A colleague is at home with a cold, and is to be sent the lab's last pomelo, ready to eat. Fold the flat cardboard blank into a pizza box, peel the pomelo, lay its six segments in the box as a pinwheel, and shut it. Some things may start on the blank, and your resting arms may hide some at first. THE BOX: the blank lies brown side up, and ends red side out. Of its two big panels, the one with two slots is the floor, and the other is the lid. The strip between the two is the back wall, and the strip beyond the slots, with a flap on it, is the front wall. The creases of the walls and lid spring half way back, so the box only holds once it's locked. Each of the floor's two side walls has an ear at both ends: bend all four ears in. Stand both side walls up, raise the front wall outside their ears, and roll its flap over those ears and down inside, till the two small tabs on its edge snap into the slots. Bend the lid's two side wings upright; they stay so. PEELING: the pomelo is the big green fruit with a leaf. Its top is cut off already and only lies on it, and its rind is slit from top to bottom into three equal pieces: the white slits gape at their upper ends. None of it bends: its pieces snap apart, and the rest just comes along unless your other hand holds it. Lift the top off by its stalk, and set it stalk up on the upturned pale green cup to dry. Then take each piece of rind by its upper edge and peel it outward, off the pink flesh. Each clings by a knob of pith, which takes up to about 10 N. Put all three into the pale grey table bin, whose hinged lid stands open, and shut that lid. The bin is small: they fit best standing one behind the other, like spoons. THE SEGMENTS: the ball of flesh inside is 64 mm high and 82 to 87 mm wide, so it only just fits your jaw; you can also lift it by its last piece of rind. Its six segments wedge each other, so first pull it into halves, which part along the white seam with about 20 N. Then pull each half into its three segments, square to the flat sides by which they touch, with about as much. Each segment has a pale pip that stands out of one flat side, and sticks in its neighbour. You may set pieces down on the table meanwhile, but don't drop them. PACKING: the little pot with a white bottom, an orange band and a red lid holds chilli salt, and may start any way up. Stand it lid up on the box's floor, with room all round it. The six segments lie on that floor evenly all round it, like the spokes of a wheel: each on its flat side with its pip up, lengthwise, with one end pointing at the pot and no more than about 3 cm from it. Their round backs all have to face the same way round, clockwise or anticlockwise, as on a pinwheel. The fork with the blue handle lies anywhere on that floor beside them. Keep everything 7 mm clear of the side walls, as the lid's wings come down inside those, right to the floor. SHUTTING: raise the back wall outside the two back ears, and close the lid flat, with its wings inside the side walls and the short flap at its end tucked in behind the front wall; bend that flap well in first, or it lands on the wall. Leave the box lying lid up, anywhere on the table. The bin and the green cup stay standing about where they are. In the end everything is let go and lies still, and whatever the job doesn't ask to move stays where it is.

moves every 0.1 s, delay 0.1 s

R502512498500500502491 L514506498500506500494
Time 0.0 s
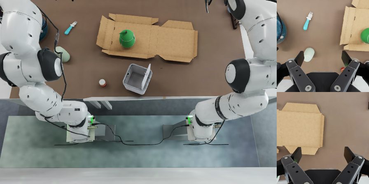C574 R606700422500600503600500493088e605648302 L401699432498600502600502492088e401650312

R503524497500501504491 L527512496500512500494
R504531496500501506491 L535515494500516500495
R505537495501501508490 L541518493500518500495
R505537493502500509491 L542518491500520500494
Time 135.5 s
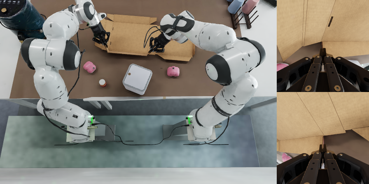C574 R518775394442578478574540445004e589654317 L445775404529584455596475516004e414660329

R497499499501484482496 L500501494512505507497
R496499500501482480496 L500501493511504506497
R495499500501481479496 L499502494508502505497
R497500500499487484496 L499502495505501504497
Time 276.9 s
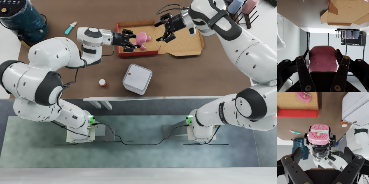C574 R520714388420560494509501400087e608646280 L504734389596529505494503600064e406646294

R488501501 L498487495503499497490
R490499502 L498493497
R492498502 L499497500
R492497502
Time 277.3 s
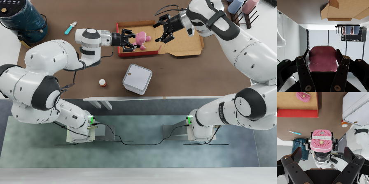C574 R519715387420560494509501400087e608646281 L503730387596527507493500600064e405646291

R492497501 L501499502
R492497501 L501499502
R493498501 L501499502
R494498502 L501499502
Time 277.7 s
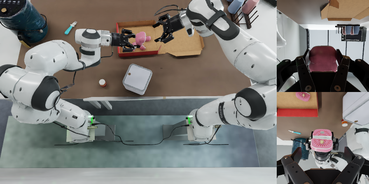C574 R519715387420559494508501400087e608646281 L503730387596527507493500600064e405646291

R495498502 L501499502
R496498502 L501499502
R496498502
R496498502
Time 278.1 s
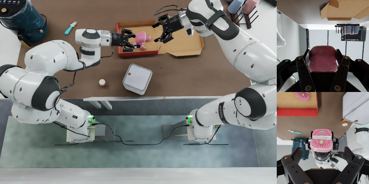C574 R518715387419559494508500400087e608646281 L503730387596526507493500600064e405646291

R497498502
R497498502
R498498502
R487503501499500496500
R477509501499500492500
R471513500499500491500
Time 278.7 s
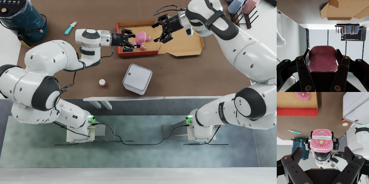C574 R516715387420560494508500400087e607646282 L503730387596526507493500600064e405646291

R471516500499499491500
R478517501499499493500
R484517503499499495500
R490514504500500496500
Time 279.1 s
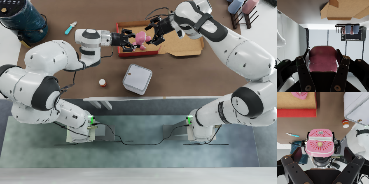C574 R507720386423564493508499400087e604646285 L503730387596526507493500600064e405646291

R492510504
R494505503
R497501502
R498498502
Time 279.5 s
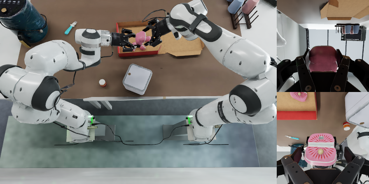C574 R505723386424565493508499400087e603646287 L503730388596526507493500600064e405646291

R499498503
R499498503
R499498502
R499498502500500499460
R500498502500500499460
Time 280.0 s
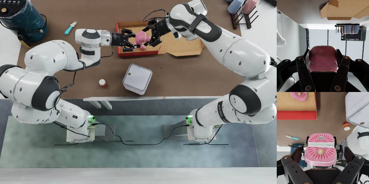C574 R505723386424565494508499400087e603646287 L503730388596526507493500600064e405646291

R499498502500500499460
R499498501499499499460
R499499499499498499460
R499499499499498499460
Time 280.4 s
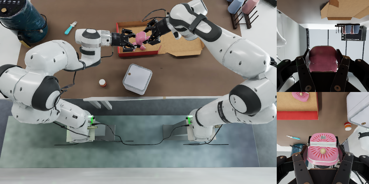C574 R505723387424565495507500400064e603646287 L503730387596526507493500600064e405646291

R499498499499498499460
R499498499
R499498499
R499498499
R499498498
R499498498
R499499498
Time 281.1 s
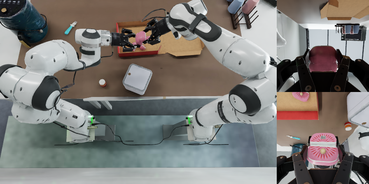C574 R505723388424565495507500400064e603646287 L503730388596526507493500600064e405646291

R499499497
R500499497
R503497497 L497502499
R507496497 L493504499
R510495498 L490505499
R513493498499499497490 L488506498
R515492498499499493490 L486507499
R517492499500499489490 L484508499
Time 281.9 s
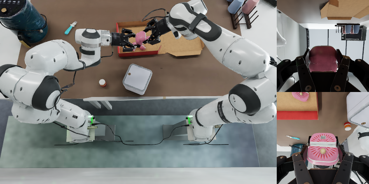C574 R505723387425566494508499400064e603646287 L503730387597525506493500600064e405646291

R517491500500500487490 L483508500
R517492501501500486490 L482509501
R518491501501501484490 L481510501
R520491501501501483490 L480511501
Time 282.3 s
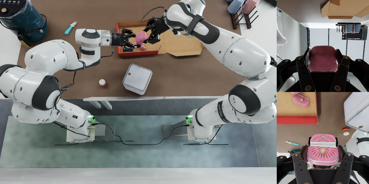C574 R506721387434575493509499400064e602646287 L503729387597525506494501600064e405646291

R521490501501501482490 L478512501
R523489502501500482490 L476513501
R526490503500500487490 L472515501
R528490504500501491490 L468517501500498503490
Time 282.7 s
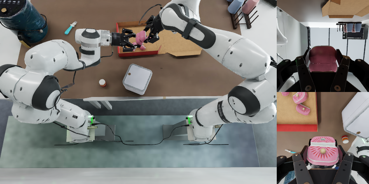C574 R507720387445583495509499400064e602646287 L503729387597524505494500600064e405646291

R529492504500501495490 L471516500
R526494502500501496490 L482511493
R521494499500501497490 L490506489
R520493498 L491502488501503501490
